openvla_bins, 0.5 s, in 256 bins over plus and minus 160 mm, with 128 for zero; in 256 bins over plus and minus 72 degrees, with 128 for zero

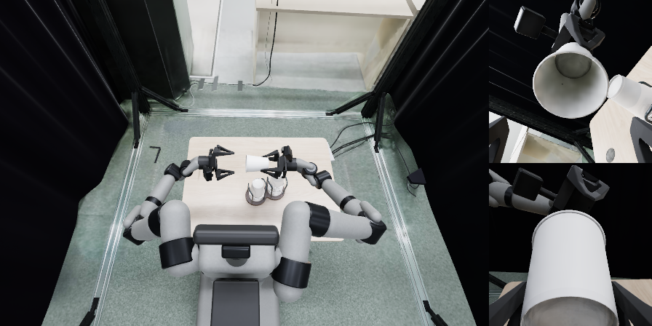R 77 5 1099, -100 -1 -1, 1 -86 51, 59. L -53 0 1096, 100 1 1, -1 87 50, 89. Camera 1262, 2 -50 -86

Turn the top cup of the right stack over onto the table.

128 128 129 128 128 128 159 146 130 126 128 128 128 253
